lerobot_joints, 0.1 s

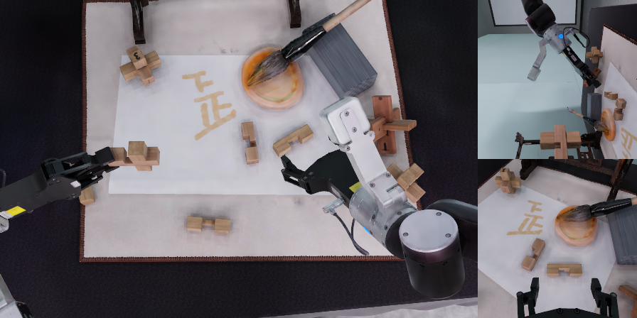R joints 35 57 -74 -120 69 16 -34, 407 -98 73, 69 40 -61, 49 -87 -2, 70. L joints -52 76 96 -96 45 -25 49, 367 167 185, 39 -92 0, 1 0 -100, 17. Camera 143 -5 860, 31 1 -95, -3 -100 -2
{"right_j1.pos": 34.7, "right_j2.pos": 57.0, "right_j3.pos": -74.3, "right_j4.pos": -119.7, "right_j5.pos": 69.4, "right_j6.pos": 16.3, "right_j7.pos": -34.5, "right_grip.pos": 99, "left_j1.pos": -52.0, "left_j2.pos": 75.6, "left_j3.pos": 96.3, "left_j4.pos": -96.0, "left_j5.pos": 45.0, "left_j6.pos": -25.2, "left_j7.pos": 48.7, "left_grip.pos": 25}

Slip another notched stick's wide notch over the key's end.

{"right_j1.pos": 34.4, "right_j2.pos": 54.8, "right_j3.pos": -75.6, "right_j4.pos": -116.3, "right_j5.pos": 67.5, "right_j6.pos": 15.9, "right_j7.pos": -33.7, "right_grip.pos": 100, "left_j1.pos": -52.0, "left_j2.pos": 75.6, "left_j3.pos": 96.2, "left_j4.pos": -96.0, "left_j5.pos": 45.1, "left_j6.pos": -25.2, "left_j7.pos": 48.7, "left_grip.pos": 0}
